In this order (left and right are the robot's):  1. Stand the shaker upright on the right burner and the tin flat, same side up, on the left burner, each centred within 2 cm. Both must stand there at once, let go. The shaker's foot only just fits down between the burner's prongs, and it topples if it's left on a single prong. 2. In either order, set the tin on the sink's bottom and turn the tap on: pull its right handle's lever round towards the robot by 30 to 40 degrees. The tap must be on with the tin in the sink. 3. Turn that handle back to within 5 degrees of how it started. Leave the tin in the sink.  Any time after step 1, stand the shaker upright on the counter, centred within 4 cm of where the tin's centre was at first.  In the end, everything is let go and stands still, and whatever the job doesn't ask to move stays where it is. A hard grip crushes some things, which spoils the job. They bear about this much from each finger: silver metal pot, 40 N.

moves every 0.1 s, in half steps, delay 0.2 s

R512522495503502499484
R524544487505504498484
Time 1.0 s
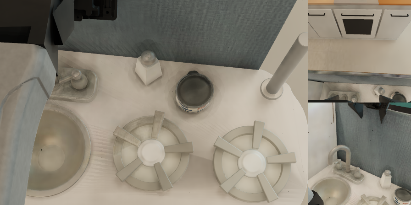C571 R470638330503571570600502493075

R537572480507506499495
R543596472503506499508
R537594478504504497500
R535588484508500497500
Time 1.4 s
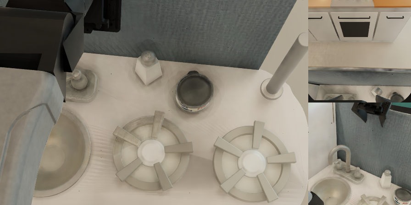C571 R474643328507568573599501489059

R533582487511500496500
R538582487513500497500
R536584486511500496500
R536586486510500498500
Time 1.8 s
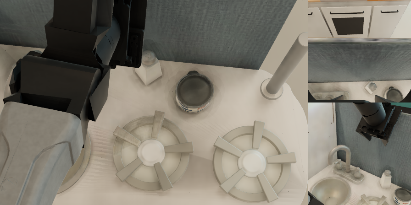C571 R481656324511566574599501485058

R533584487513500497500
R529586490513498497500
R525584495511498496500
R519574498508496497500
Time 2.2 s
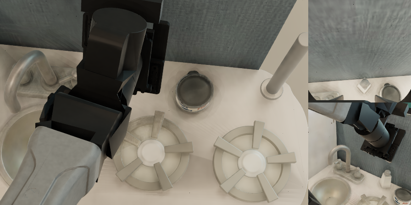C571 R488669321514563577598500481058

R509568504504496500500
R502560505
R497556505
R496554498
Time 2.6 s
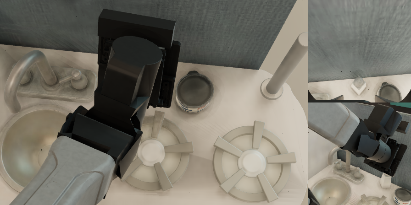C571 R491678321516559579598500480058

R495548493
R492546489
R493546488
R492552485494498504500
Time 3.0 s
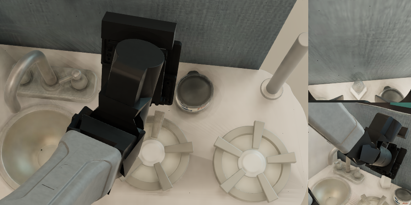C571 R492682323516557581598500481058

R489556481492498503500
R489556481491498505500
R489546481491498505500
R489538481492498503500
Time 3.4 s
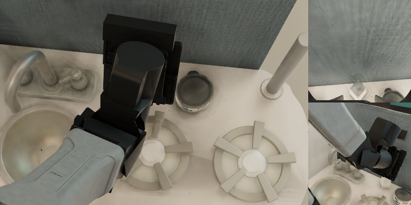C571 R492684324516556581598499481058

R487534480492498503500
R487536478491498505500
R488540474489498504500
R488540474488498505500
